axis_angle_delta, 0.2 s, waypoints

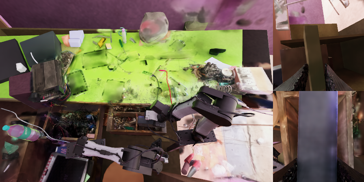R 128 -99 -67, 8 33 -94, 98 -20 1, 49. L 15 -121 -158, 74 -60 -31, -24 20 -95, 28. Camera -111 24 839, 46 -3 -89, -10 -99 -2

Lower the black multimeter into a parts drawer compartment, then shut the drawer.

right position: -0.2 0.3 -1.0; rotation: 0.81 0.14 0.57 3.6; gripper: 0.8
left position: 0.1 0.2 -0.1; rotation: -0.24 -0.51 0.83 0.5; gripper: 0.0
